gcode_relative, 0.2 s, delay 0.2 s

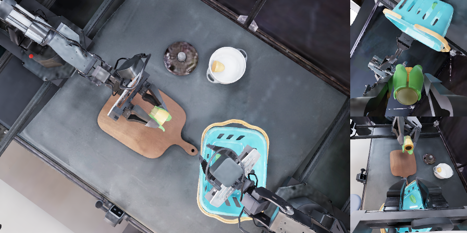R -3 -101 232, 12 77 -63, 99 -11 5, 23. L 7 44 221, 0 -98 -17, 84 9 -53, 46. Camera -18 -21 912, 7 5 -100, 57 -82 0

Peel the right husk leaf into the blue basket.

T1 G91 G1 X-2.2 Y15.5 Z-2.5 A0.6 B0.6 C-0.7 S24.0
T2 G91 G1 X0.0 Y0.0 Z0.4 A0.0 B0.0 C0.0 S35.2
